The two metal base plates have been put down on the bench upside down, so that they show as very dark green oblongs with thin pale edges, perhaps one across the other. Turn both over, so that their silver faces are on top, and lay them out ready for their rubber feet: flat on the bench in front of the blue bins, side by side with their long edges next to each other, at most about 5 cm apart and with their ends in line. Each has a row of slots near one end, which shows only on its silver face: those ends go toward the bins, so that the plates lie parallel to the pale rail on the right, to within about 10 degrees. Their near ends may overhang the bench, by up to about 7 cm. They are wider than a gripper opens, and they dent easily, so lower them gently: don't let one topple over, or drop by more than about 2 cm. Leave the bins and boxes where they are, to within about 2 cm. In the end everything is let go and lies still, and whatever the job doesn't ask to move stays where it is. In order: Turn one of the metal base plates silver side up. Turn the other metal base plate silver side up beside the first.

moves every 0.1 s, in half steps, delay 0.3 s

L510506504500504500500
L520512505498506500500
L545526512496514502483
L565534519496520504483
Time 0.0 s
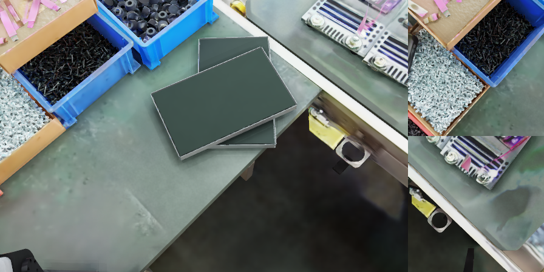C567 R588600323500590543600503496098 L410596328498587550600504497099

L559532519496518502491
L557532524498516502484
L559534525498516502484
L571542529496520504491
L549528524498512502500
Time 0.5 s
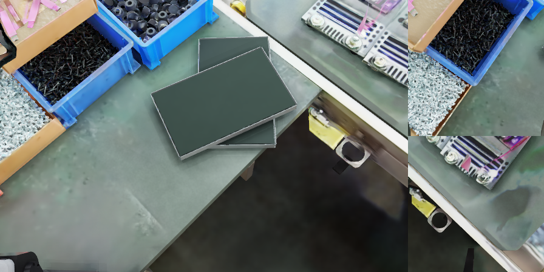C567 R588600323500590543600503496098 L420602330504589545599504484079

L547528524498512502484
L553530524498514502484
L571540525496520504491
L553532520496514502500
L551532522496514502484
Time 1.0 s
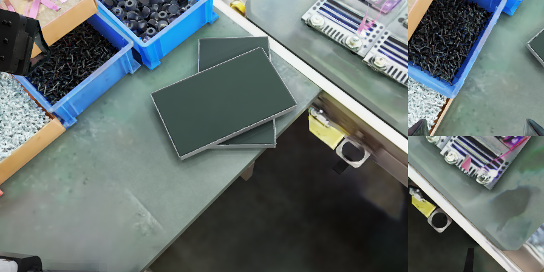C567 R588600323500590543600503496098 L432609333508591542596505472056

L555532524498514502484
L573542525496520502491
L555534518496516502500
L553534520496514502483
L557532520496516502484
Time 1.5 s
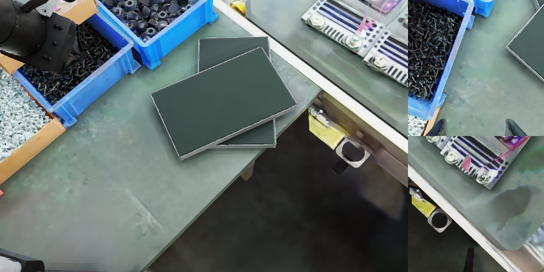C567 R588600323500590543600503496098 L446617337512593536590505457036

L573540523496522502491
L557528520498518502500
L551518522500516500488
L547508520502516500488
L551508520502516500495
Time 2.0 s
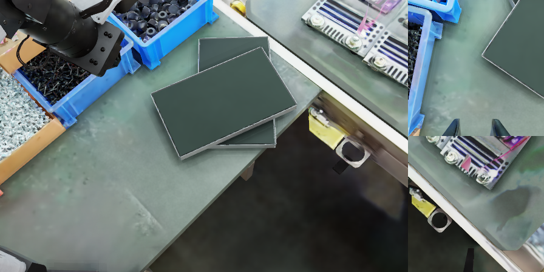C567 R588600323500590543600503496098 L457627340513595529584505447020

L547512516502516500500
L537510514500514500500
L531504513502512498500
L525498511502510498500
L524498507502508498495
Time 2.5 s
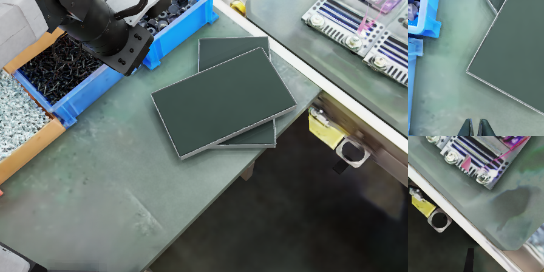C567 R588600323500590543600503496098 L464630342514595527580505441006

L526500507500510498495
L528502507500510498500
L528504507500510498500
L528502505500510498500
L524498503500508496500
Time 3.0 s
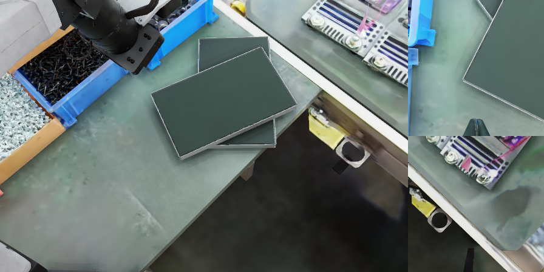C567 R588600323500590543600503496098 L467631344514595526578505438000

L518494503502506496500
L514494503502504496500
L514494501
L514494501
L512494499
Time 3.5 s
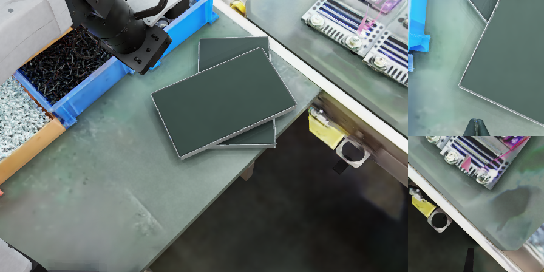C567 R588600323500590543600503496098 L469633344514596525577505436000

L512494499
L508496502
L504498502
L502502500
hold
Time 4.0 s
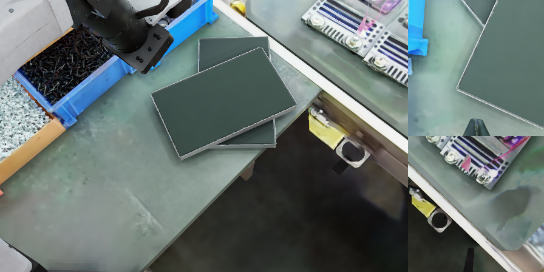C567 R588600323500590543600503496098 L470632345516595526576505435000

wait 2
L496512504496500504500
L494524508494498508500
L487548517489494517500
L479568523483488523500
L475560521485488523500
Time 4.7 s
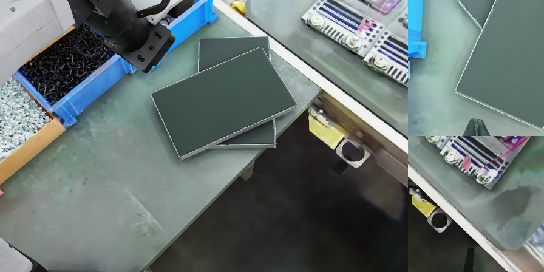C567 R588600323500590543600503496098 L471633345516596525576504435000

L469564519483486527500
L463564520483482529500
L461568524483480531500
L459580518485482527500
L456584510487484523500
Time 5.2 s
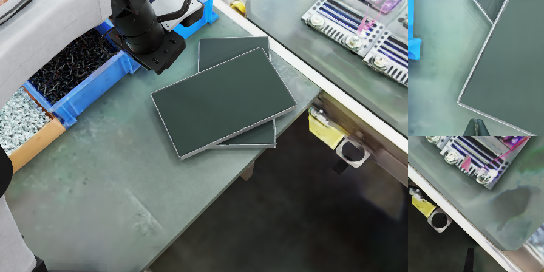C567 R588600323500590543600503496098 L471646350505599515577506436000

L460562506493486516500
L464562506497488514500
L468568503498490510500
L470570503498492508500
L470566503498492508500
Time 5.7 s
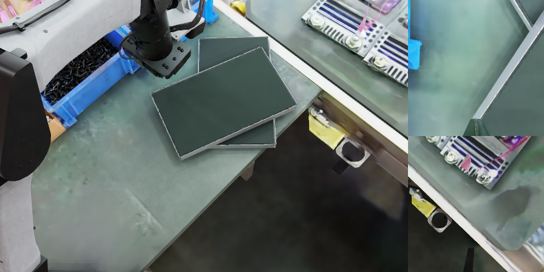C567 R588600323500590543600503496098 L468659353495599509579509439000

L472548507500492506500
L474534505500494506500
L478522495500494506500
L477516485498494508500
L480514463496494508500
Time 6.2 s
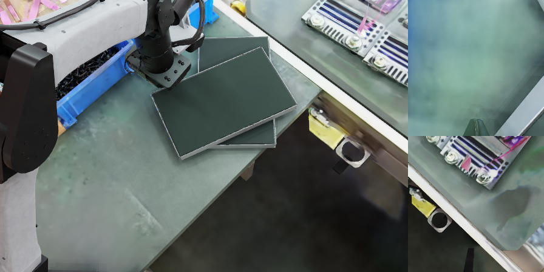C567 R588600323500590543600503496098 L467670353494599508579510440000

L484506445496494508500
L485500425496494506500
L492486412500494504500
L496486408500494504500
L498488410500494502500
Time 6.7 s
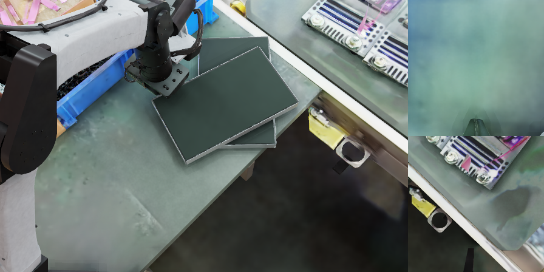C567 R588600323500590543600503496098 L465674349491599509579512440000

L504488416500492502500
L506488420502492500500
L513488423502490500500
L513488429502490500500
L510490444500490500500
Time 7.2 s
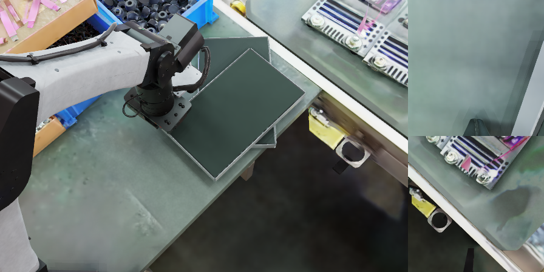C567 R588600323500590543600503496098 L467673332490599508578513439000

L506490454500490500500
L502490460500490502500
L502490462500492502500
L500492464500494502500
L497492468500492502500
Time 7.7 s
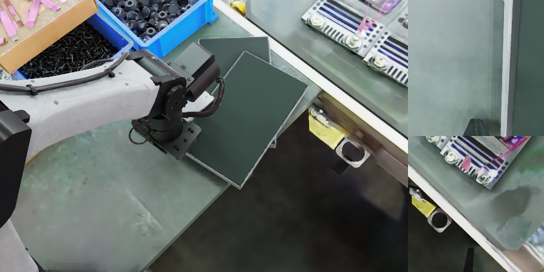C567 R588600323500590543600503496098 L471673322491599509579513440000

L493492472500492502500
L495492474500494502500
L495490474500494502500
L495492474
L493492476
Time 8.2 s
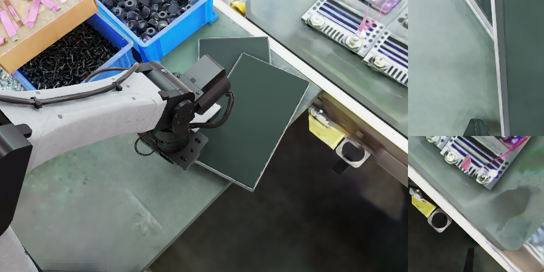C567 R588600323500590543600503496098 L474673318491599509579513441000

L489492482500494502500
L487490487500494502500
L485490489
L485490489
L485490489
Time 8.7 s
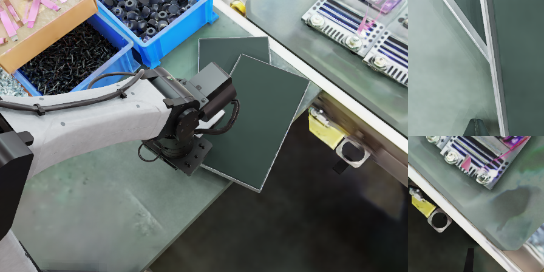C567 R588600323500590543600503496098 L475673316491599509579513441000

L488492491
L490496492
L490500494
L492502494
L496500498
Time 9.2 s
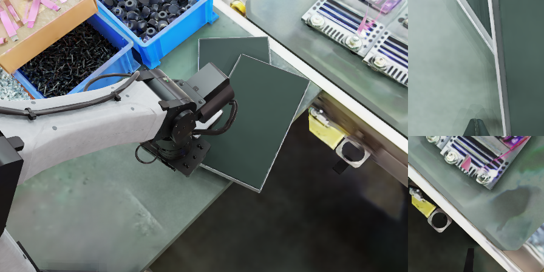C567 R588600323500590543600503496098 L475672315491599510581513442000

hold
hold
hold
hold
L504500508500498500500
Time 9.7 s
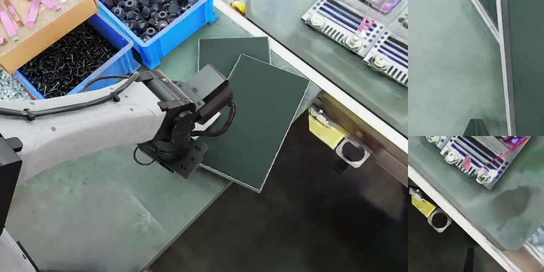C567 R588600323500590543600503496098 L474672314490599508581513443000

L507500516500494500500
L519500525500484500500
L532500535500476500500
L539506512500474500500
L537512486498472502500
R490506494500496496500 L536512462496470502500
R480512491502492494500 L544512454496468502500
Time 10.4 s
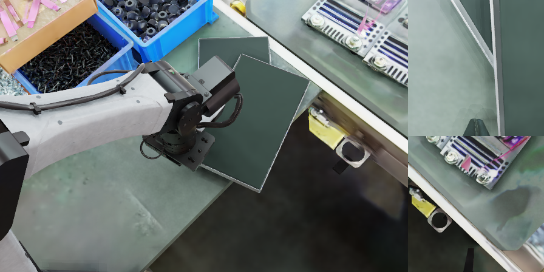C567 R588600323500590543600503496098 L477670317491599509584513448000

R457522480503484486500 L544512458498468502500
R443524470507480482500 L542512462498468502500
R447518474511482481500 L535512472498474500500
R451520476513484479500 L525512481498478500500
R451524480513486477500 L519512487496484500500
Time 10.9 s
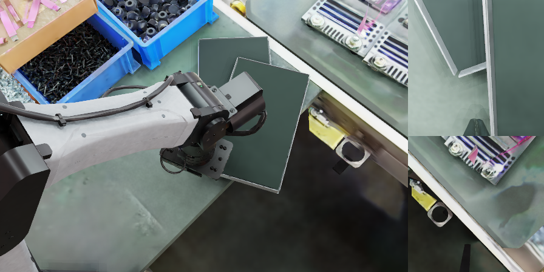C567 R583604321500591541600499503098 L484670311488599508591514462000

R445530478511484475500 L518512491496488502500
R445528478513486475500 L514502493496492502500
R449526478513486475500 L510490496
R449526478515488475500 L504482498
R451526478515490475500 L494462500500500500500
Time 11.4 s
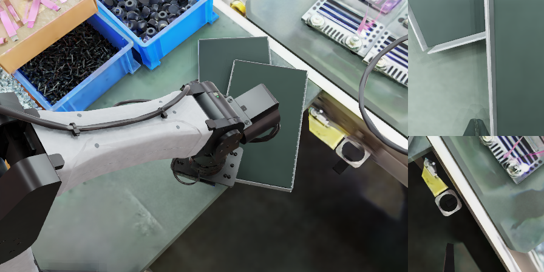C567 R569611313503590544596486523098 L487670307488599506595513472000

R449528478515490477500 L484444499
R451528478515490477500 L480428501502504498500
R451528480515490477500 L462424500508510494500
R449532480515490477500 L444430498510518492500
R447532480515490477500 L424440495512522491500
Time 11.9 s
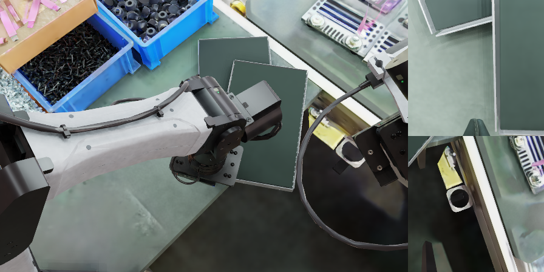C567 R554619306508587549587470540098 L486665305488599505595513473000

R447532480515488477500 L416450498514524493500
R449530482517488479500 L418458498516528493500
R449530482517488479500 L420460499516530493500
R468518491515494485500 L442472505514524495500
R466520491513492485500 L444472506514526495500
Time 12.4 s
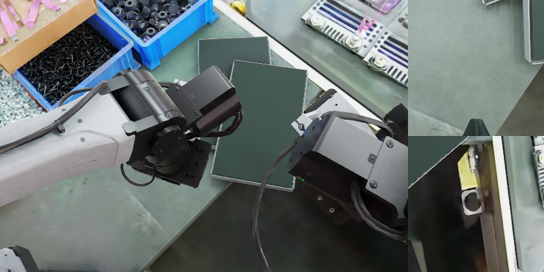C567 R541627300512583554573456552098 L476651303498599512594506466000

R464522490513488483500 L438474503514528495500
R451532482513482477500 L426468499516530493500
R463526488511486481500 L446470498512526493500
R466524491511486481500 L448472496512528493500
R464522492513484483500 L444474494510530494500
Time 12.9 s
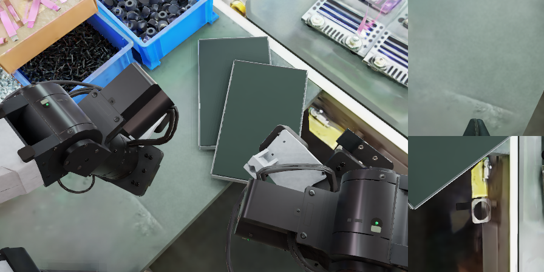C567 R531633296514579559561446558098 L462644302506598521589504455000

R453530488513480477500 L430470491512532491500
R464522492511484483500 L450474492510530494500
R464524498513482483494 L455474488510534494500
R462524502513478483494 L451476488508536492500
R458532500513474477500 L443472488510536490500
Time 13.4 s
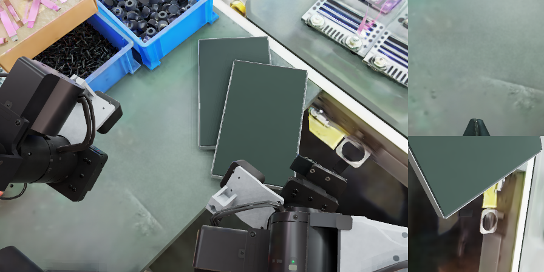C567 R521642291517575563545437563098 L446635302516594531584504446000

R468526501511480481500 L466474489510534492500
R478524509511480481492 L492478492508536492500
R487524515511482483492 L504478498508532492500
R491528516511480481500 L498478506510524492500
R495530514511482479500 L498480508510518494500
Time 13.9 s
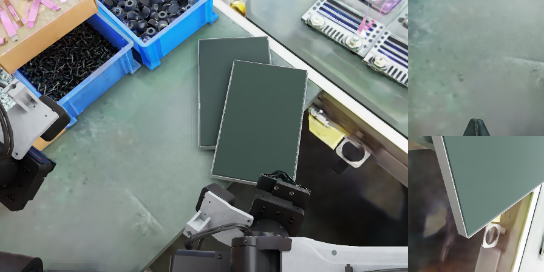C567 R514649290515572567533432566089 L436631299523592532577503437000

R495522514509484484500 L500480508510516494500
R497516514509488486500 L502478510510514494500
R499514512509490488500 L505480512508512496500
R501514512509490486500 L507482514508510496500
R503516512509490486500 L507484514508508496500
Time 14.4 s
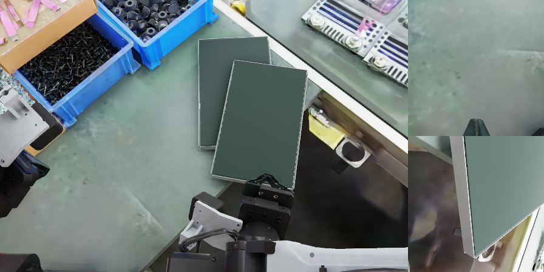C567 R512654292513570570522429567085 L434630298527591531573502432000

R505514514509490486500 L507486514506506496500
R507508512507494488500 L507486514506504496500
R506502510508496490500 L505488514506504496500
R506498508508498492500 L502494510
R508498508508498492500 L502496508
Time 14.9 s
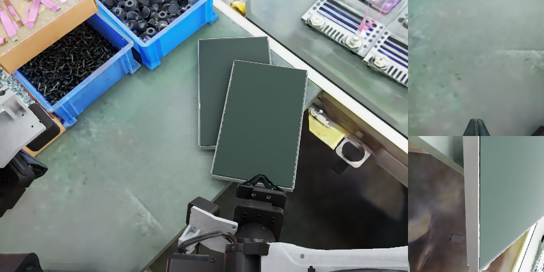C567 R510658293512569572516427567085 L434629298529590532571502429000

R510498508506498492500 L502498506
R510498508506498490500 L500498506
R510500506506498492500 L500498504
R508500504504500494500
R508498502
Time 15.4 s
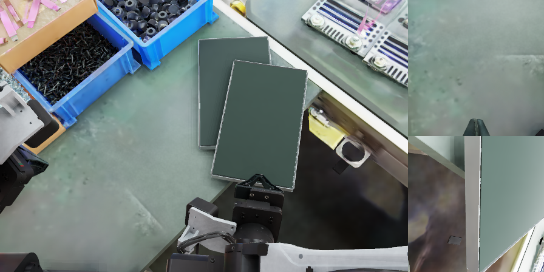C567 R510658293512568573514426566085 L435628299530590533570502428000

R506498502
hold
hold
hold
hold
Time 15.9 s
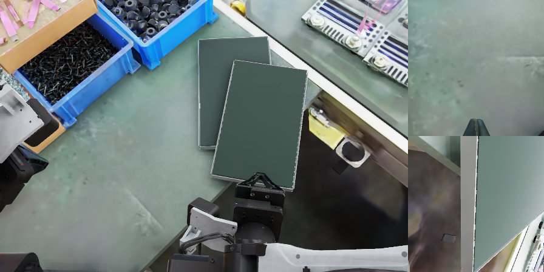C567 R511657294513566574512425565085 L435628299530589533570503428000

hold
R500502504
R500506508
R501514520
R497520530500502502500
R494528544
R488534551500502504500
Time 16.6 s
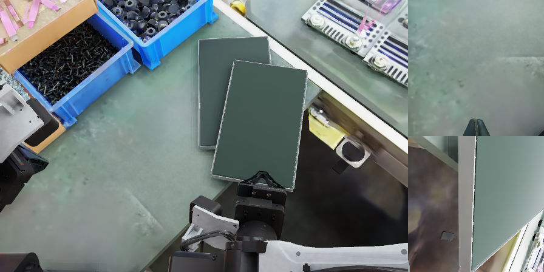C567 R512658295515566574511425565085 L435628299530589533570503428000

R486538555
R482536555502500506500
R480534555502498506500
R478532555502498508500
R480526545502498508500
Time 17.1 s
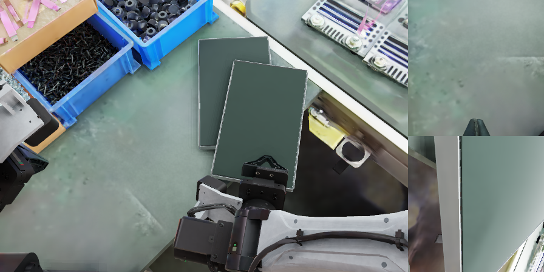C567 R515665305519566573513425565085 L435628299530589533570503428000

R479518533502498508500
R479504519502496508487
R480492511504496506487
R482468509512496503468
R484446509520498503474
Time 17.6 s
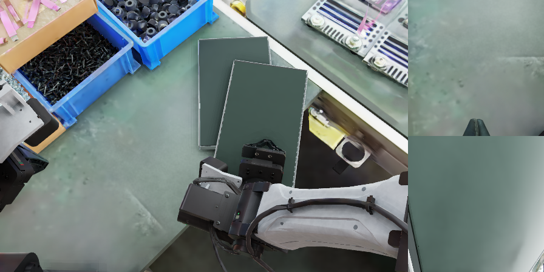C567 R515669313521566573514425564079 L435628299530589533570503428000

R484424509530498501463
R482402511538498502475
R480398511538496502468
R486422505526496499479
R488424501518500509477
